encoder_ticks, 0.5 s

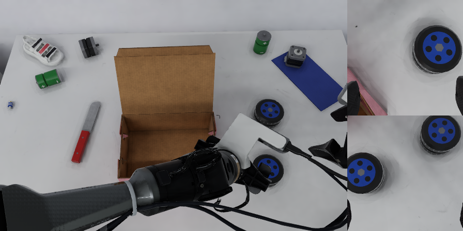R joints -20 76 -52 34 64 -85, 270 -282 165, 33 38 -86, 78 -63 2, 87. L joints -67 106 -78 19 36 -46, 229 -115 120, 40 -38 -84, -59 -81 9, 77. Camera 5 1 706, 49 2 -87, 1 -100 -2
1825,2911,1457,2430,2777,1079,87,1287,3250,1156,2270,2461,1523,77

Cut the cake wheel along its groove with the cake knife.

1948,2842,1641,2455,2604,1161,88,1375,3082,1373,2193,2303,1639,71
